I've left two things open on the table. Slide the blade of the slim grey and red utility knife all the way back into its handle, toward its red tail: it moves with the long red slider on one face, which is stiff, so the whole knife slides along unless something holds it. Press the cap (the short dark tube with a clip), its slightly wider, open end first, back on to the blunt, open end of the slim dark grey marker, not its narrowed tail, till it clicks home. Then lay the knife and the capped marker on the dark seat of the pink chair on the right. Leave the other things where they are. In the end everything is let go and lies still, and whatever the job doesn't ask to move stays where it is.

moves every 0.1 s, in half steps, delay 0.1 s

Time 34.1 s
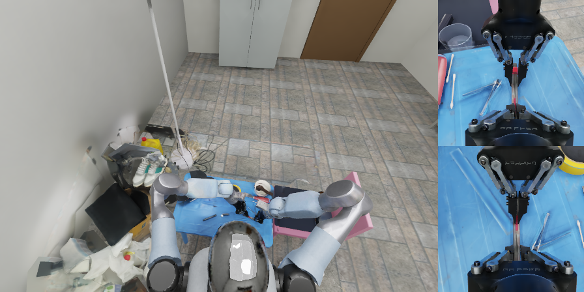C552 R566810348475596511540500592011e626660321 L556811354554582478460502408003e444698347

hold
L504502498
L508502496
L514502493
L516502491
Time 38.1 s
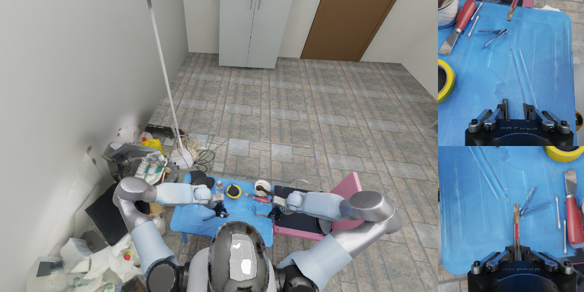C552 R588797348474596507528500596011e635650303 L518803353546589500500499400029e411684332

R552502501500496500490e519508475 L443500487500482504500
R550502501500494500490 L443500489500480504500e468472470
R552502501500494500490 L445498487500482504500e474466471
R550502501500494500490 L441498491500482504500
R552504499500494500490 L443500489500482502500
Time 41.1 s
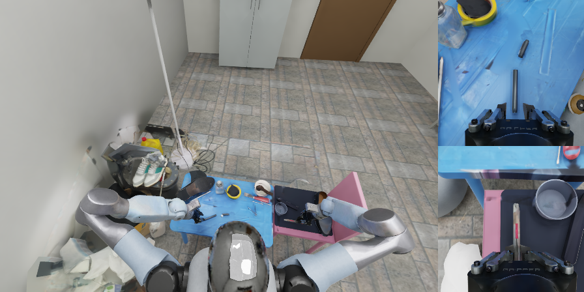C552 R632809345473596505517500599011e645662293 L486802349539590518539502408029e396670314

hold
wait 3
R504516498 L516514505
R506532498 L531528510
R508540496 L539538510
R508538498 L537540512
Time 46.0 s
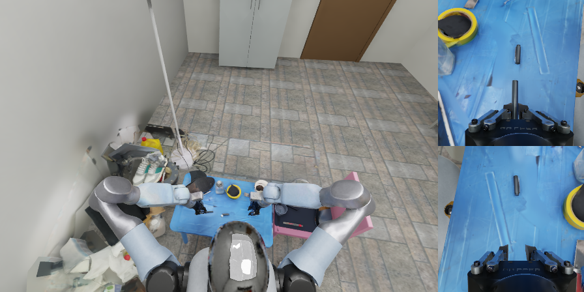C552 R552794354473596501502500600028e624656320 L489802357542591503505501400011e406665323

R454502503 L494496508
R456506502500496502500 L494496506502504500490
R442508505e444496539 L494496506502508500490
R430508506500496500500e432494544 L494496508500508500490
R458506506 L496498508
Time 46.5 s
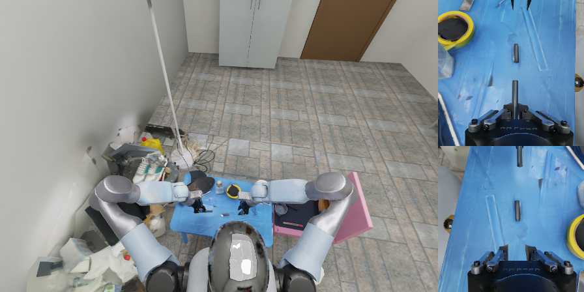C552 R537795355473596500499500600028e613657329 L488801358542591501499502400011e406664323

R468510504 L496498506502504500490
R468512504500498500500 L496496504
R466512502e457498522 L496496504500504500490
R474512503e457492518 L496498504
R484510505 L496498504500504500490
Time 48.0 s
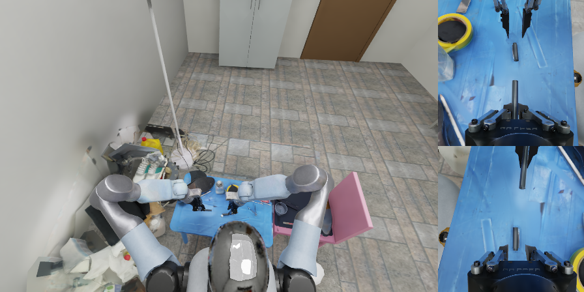C552 R525799356473596499497500600028e597659338 L487800360542591499494502400011e407663324

hold
R492524498
R484548497
R484550495500502500500
R488538499
R494520500
R498512500
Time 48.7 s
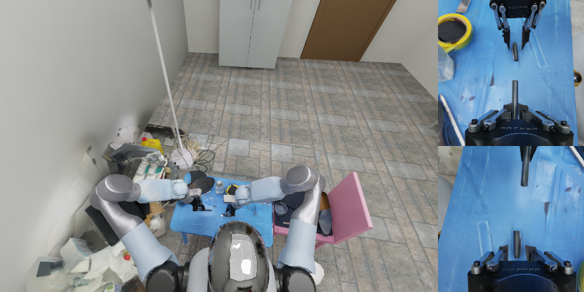C552 R522809355473596499498500600028e594665341 L487800360542591499494502400011e407663324

R498508502
R500508500e508514502
R500504500500500500471e508512500
R500502502500500500472
R500500500500500500481
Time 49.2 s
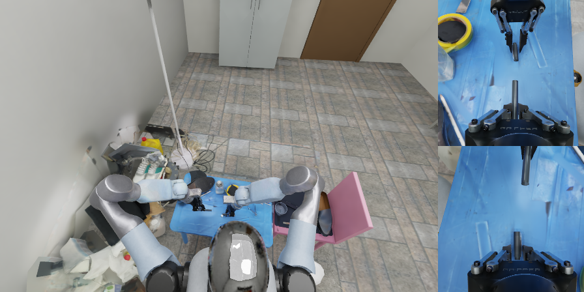C552 R522810355473596499498500600012e595666341 L487800360542591499494502400011e407663324

R500500500500500500489
R500500500500500500489
R500500500500500500489
R504472500494502500490
R508442500488502501490
R507448510478506503490 L520504501518502497490
R507472510468508502490 L540508500534502496490
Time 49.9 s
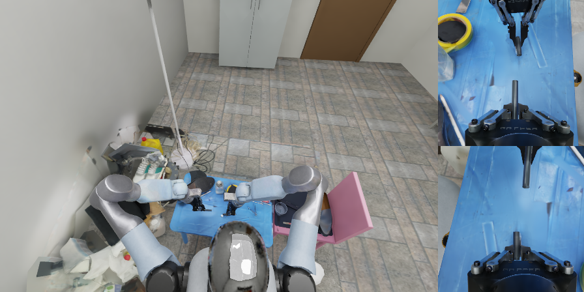C552 R523803353472595489499511599012e596664340 L488800362543590505494508401011e407663324

R507492516482506501490 L533506480520500497490
R507496514484504501490 L529506476514500499490
R510496499476504501490 L530506494522500499490
R511498509480506499490 L535506486520502497490
R507500510490504499490 L521506485508500500490
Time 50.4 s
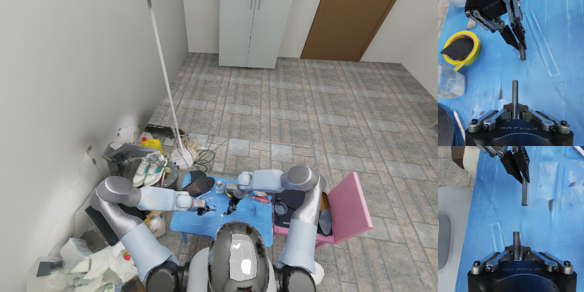C552 R525800355470591471503531595012e594665341 L496801361544587523494529404011e406666324

R504500504490502499490 L517502489
R506498502488502499490 L518500497
R508500504488502499490 L518500497e502512506
R506500504490502499490 L514502497e500512504
R506500504492502498490 L514500497
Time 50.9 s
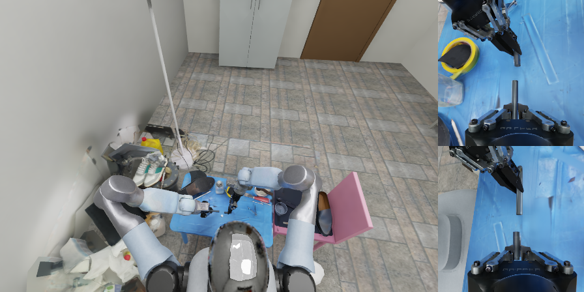C552 R525800355470588463504540591012e592668343 L500802360544587524494529405011e408668326

R504500504492502500490e502514502 L512500497
R506500502492502500490e502516502 L512500497
R504500502494502500490 L510500497
R502498504 L506500498
hold
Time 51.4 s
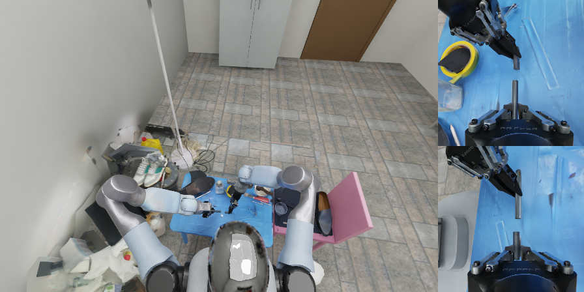C552 R526799355470586458506545589012e592670343 L502802360544587524494529405011e408669327

hold
hold
R492502502
R486502507
R484500505
R490500503
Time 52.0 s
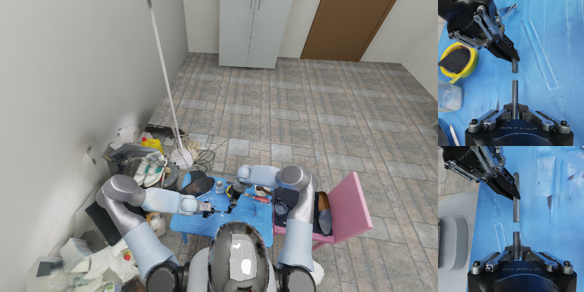C552 R524800356470586458506545589012e590671344 L502802359544587524494529405011e408669327

R492500500
R490500501
R484500501
R478500501
R478500503
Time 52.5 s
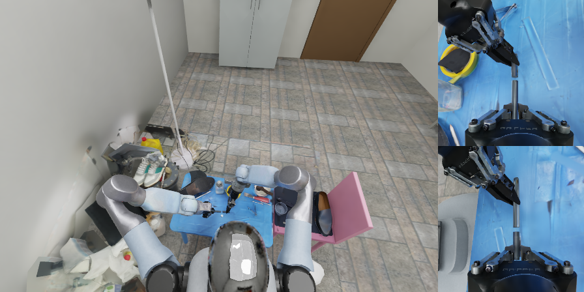C552 R522800356470586458506545589012e589671344 L502802359543587524494529405011e408669327

R478500503
R478498503 L504498500
R488498501 L504498500
R490498501 L506498500
R494496500 L506498500
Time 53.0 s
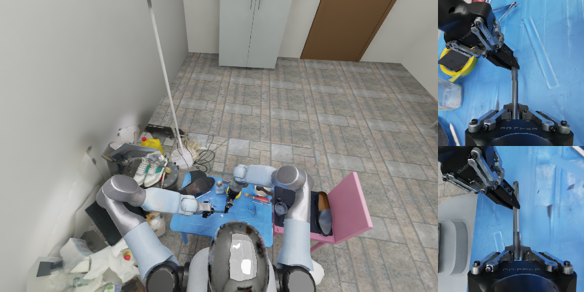C552 R520800356471586458506545589012e587672345 L501802360543587524494529404011e408669327

R500496500 L504498500
R504496500 L504498500
R506498500
R504498500
hold
hold
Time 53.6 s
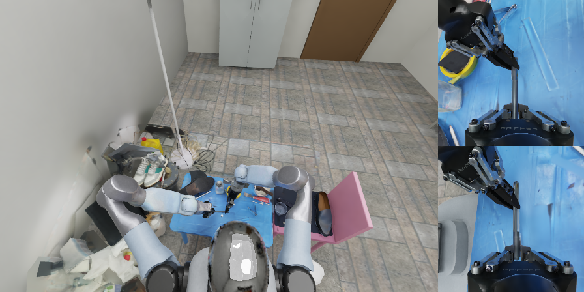C552 R521800356470586458506545589012e588672345 L502802359544587524494529405011e408669327

hold
L498500500502500500519
L498500500502500500519
L496502500500500500516
L494504502500500500506
L494502502
L496502500
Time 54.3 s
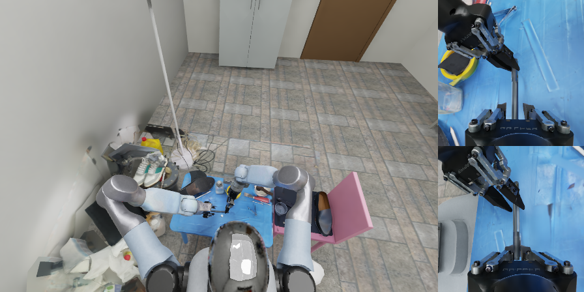C552 R521800356470586458505545589012e588672344 L502802359545586524494530405029e408669326

hold
hold
L474484499
L450468499
L442460499
R530498500 L444458503
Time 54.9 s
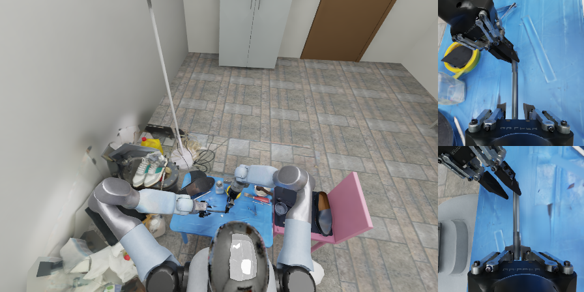C552 R521799356470586458506545589012e590671344 L494797359544586524493530405029e402665320

R560496499 L446456507
R578496498 L445454513
R544496494 L468470510
R542498496506502498490 L490488507e487502483
R556498497510502497490 Le494508496
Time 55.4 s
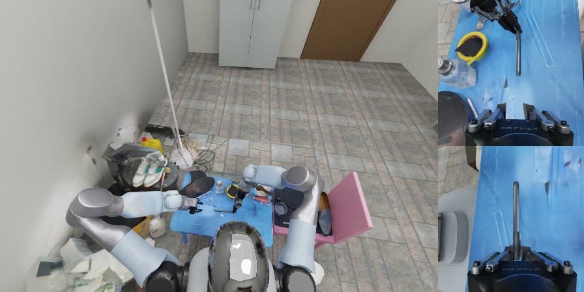C552 R534799356470587460506543590012e597668341 L484789361544586524493530405029e395660308

R576498496510502497490
R544498494
R544498494506500500490
R558500497508502500490
R578500498510504497490
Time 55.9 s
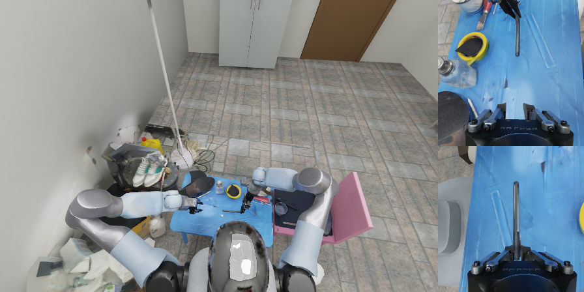C552 R549798356470590468509536593012e607664335 L485789361545586524494530405029e394661308

R542500496506500500490
R542498496506500500490e539496476
R558498499508502498490e550496465
R572498500510504497490
R540500498506502500490
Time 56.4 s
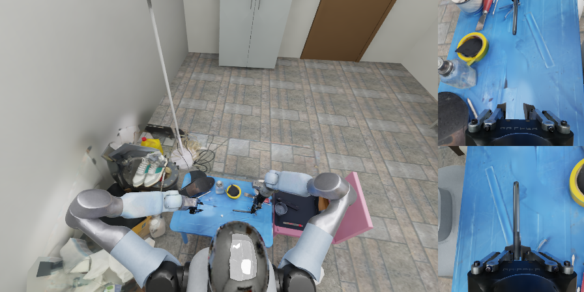C552 R564798356471592475511529595012e619661327 L485789361545586524494530405029e394661308

R542500496506502500490
R558498499510500499490
R576498498510502497490
R542498498
R542500500506502500490
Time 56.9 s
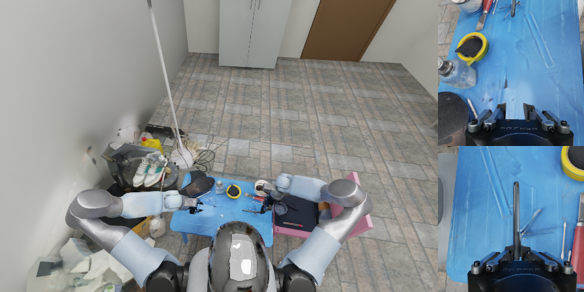C552 R577798355472594481513523597012e628659318 L485789361545586524494530405029e394661308

R558500501510502499490e542502456
R578500498512504497490e551504443
R542498498506502500490
R540498498506500500490
R558498501510500499490
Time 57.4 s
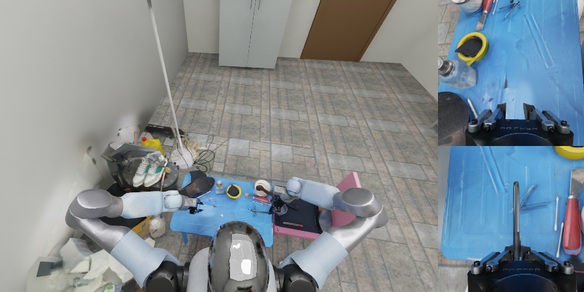C552 R590798355472595489513515598012e635659309 L485789361545586524494530405029e394661308

R576500500510504499490
R544500500506502500490
R546500501506502498490
R560498503510502499490
R576500500510504499490e537516438
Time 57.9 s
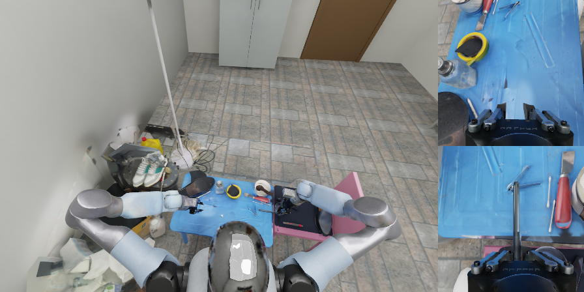C552 R605798355472596497515508599012e642660300 L485789361545586524494530405029e394661308

R546500501506502498490
R544504502506502500490
R560508499508502500490
R580514496508504498490
R574520496506502498490
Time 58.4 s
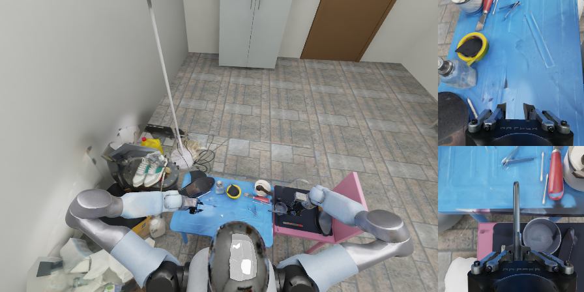C552 R620800354473596503517501599012e647664290 L485789361545586524494530405029e394661308

R572526494
R574530490
R571538486
R567544488e506532506
R557542489e504532508
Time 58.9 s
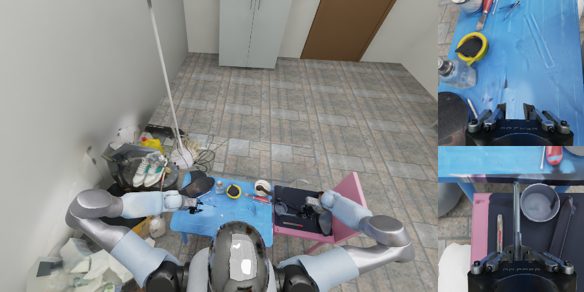C552 R636808352473596505517500599012e649669288 L485789361545586524494530405029e394661308

R536546496
R518556499
R506544498
R504526498
R500512504
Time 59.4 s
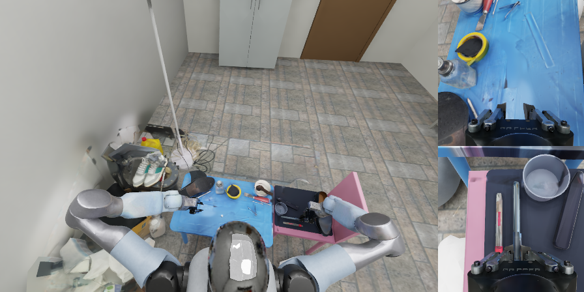C552 R641818350473596505518500598012e649674293 L485789361545586524494530405029e394661308

R500510504
R500506502500500500514
R500502502500500500512
R500500502500500500509
hold
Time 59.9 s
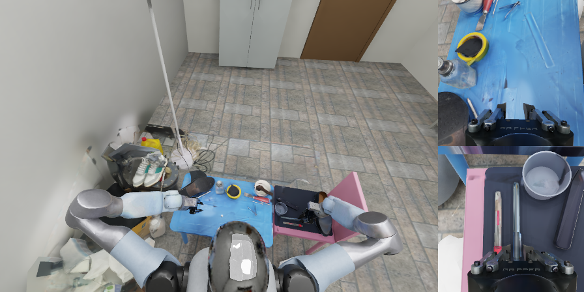C552 R641819351473596505518500598022e649674293 L485789361545586524494530405029e394661308

hold
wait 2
R498470500
R496440500
R496430506
R494456502
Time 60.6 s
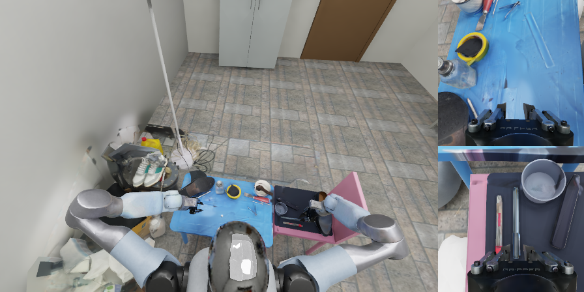C552 R640810351473596504518500598022e650672289 L485789361545586524494530405029e394661308

R490466503e508496467
R488470497e508498469
R484468505
R488474505
R492480500
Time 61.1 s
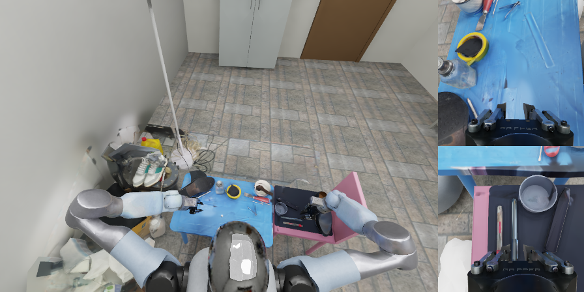C552 R638802352473596505518500598022e651670282 L485789361545586524494530405029e394661308

R494484498
R494488498
R494490498
R496492498
R498492498
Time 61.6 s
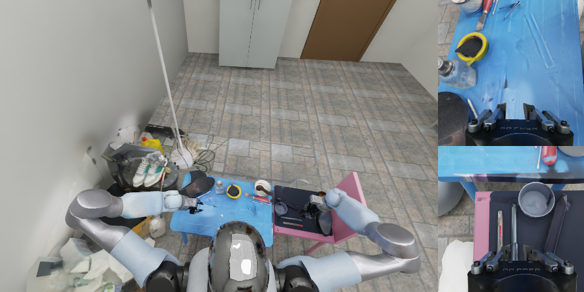C552 R636799352473596505518500598022e651669280 L485789361545586524494530405029e394661308

R498492498
R498494498
hold
hold
hold
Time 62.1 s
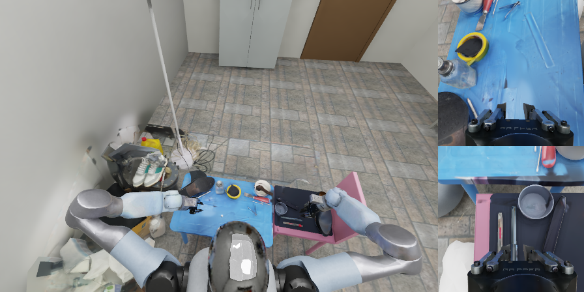C552 R636798352473596505518500598022e652668279 L485789361545586524494530405029e394661308

hold
hold
hold
hold
hold
hold
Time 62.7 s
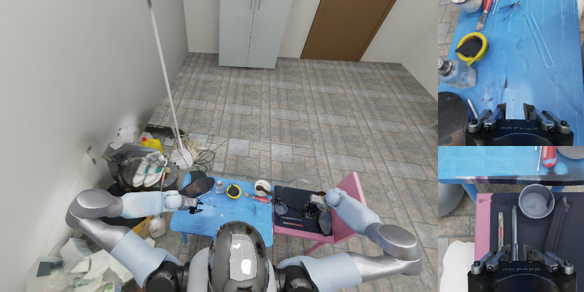C552 R636798352473596505518500598022e652668279 L485789361545586524494530405029e394661308

hold
hold
hold
hold
hold
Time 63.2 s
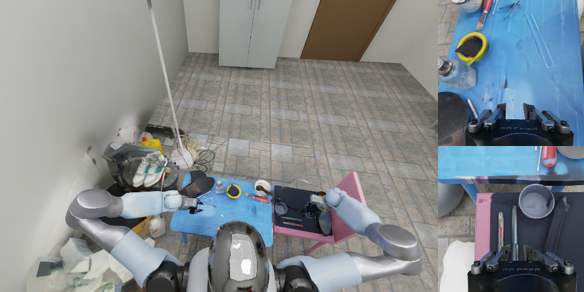C552 R636798352473596505518500598022e652668279 L485789361545586524494530405029e394661308

hold
hold
hold
hold
hold
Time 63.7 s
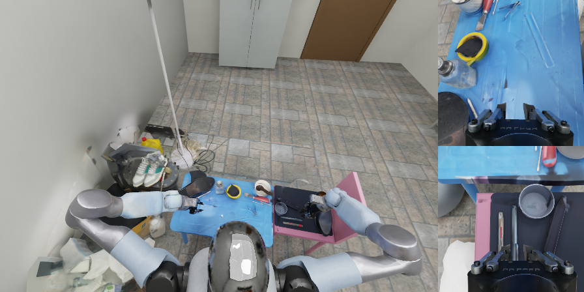C552 R636798352473596505518500598022e652668279 L485789361545586524494530405029e394661308

done
